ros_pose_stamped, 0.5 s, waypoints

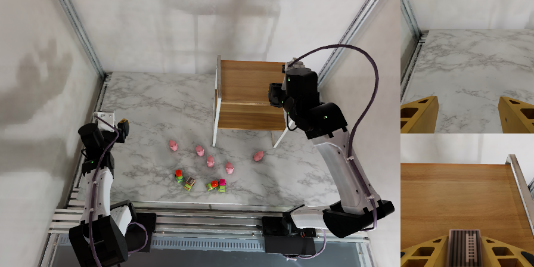R 367 -204 398, 85 -1 -53, 0 -100 1, 25. L 336 368 212, 93 -2 -36, -2 -100 0, 49. Camera -127 47 978, 48 0 -88, 3 -100 2
right_pose: {position: {x: 0.3666, y: -0.2039, z: 0.3976}, orientation: {x: 0.875, y: 0.003, z: 0.483, w: 0.005}}
right_gripper: {position: 0.0249}
left_pose: {position: {x: 0.3360, y: 0.3685, z: 0.2118}, orientation: {x: 0.824, y: -0.009, z: 0.566, w: 0.009}}
left_gripper: {position: 0.0492}

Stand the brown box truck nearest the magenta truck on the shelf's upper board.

right_pose: {position: {x: 0.4005, y: -0.2015, z: 0.3740}, orientation: {x: 0.869, y: 0.002, z: 0.495, w: -0.001}}
right_gripper: {position: 0.0140}
left_pose: {position: {x: 0.3360, y: 0.3682, z: 0.2117}, orientation: {x: 0.825, y: -0.009, z: 0.566, w: 0.009}}
left_gripper: {position: 0.0504}
